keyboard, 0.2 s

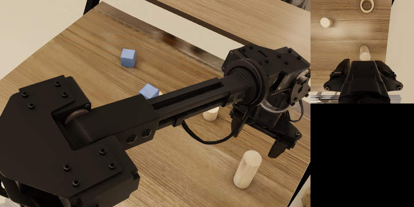R 152 453 263, 2 100 0, 81 -1 -58, 51. Camera 599, 0 81 58, 100 0 0

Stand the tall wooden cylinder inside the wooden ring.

> f5 s1 q1
